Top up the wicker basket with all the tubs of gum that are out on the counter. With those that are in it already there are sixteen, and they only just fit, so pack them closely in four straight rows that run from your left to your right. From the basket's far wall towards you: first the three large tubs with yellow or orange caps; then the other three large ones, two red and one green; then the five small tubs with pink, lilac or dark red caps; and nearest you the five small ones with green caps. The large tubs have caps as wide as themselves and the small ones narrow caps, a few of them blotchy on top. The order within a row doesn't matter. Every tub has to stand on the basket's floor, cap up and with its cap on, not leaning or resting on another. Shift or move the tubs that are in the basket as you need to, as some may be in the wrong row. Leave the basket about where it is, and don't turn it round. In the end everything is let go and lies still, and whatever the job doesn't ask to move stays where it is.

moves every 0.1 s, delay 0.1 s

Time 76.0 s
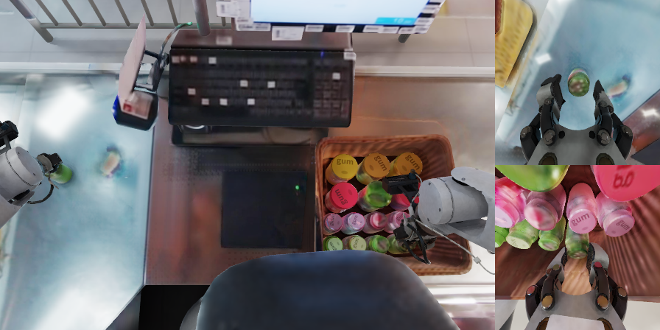C574 R591716267503598479599500515037e632606235 L375723317476591534583501556055e386613235

R500508500
R500503500
hold
hold
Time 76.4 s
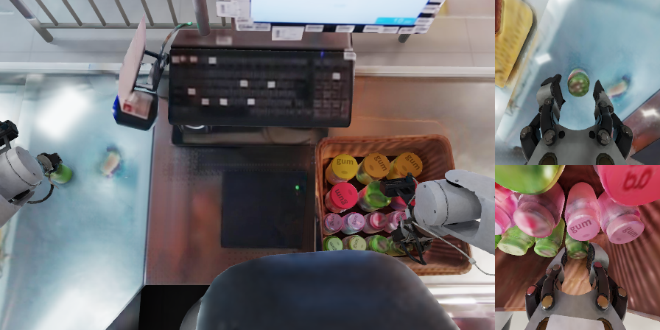C574 R591719266503598478599500515037e632608237 L375723317476591534583501556055e386613235

R499500501501500500514 L500500500500500500463
R499500501501500500505 L500500500500500500463
L500500500500500500474
L500500500500500500482
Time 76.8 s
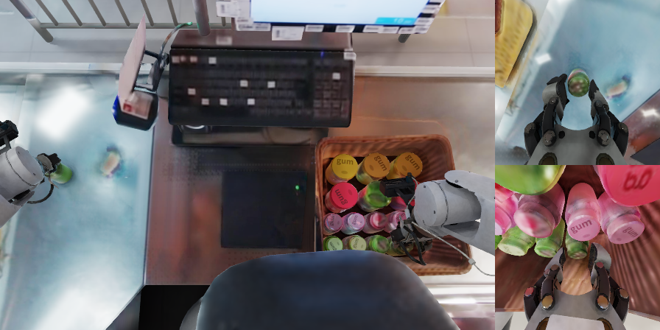C574 R591719266503598479599500515043e632608237 L375723317476591534583501556037e386613235

R500491501 L500500500500500500482
R500483501 L500499500500500500482
R500463501 L502491499
R500447500 L504484498500501500490
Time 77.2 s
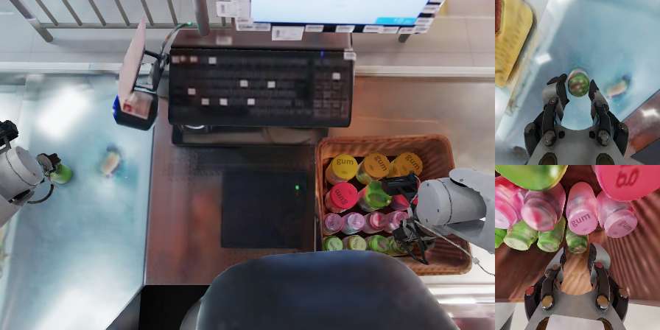C574 R591714266503598479599500515041e632606234 L376722317476591534583501556037e385612234

R500444503 L519474493500506500490
R501449504 L534468486500511500490
R500464503 L553472481500516499490
R500477502 L562479478500518499490
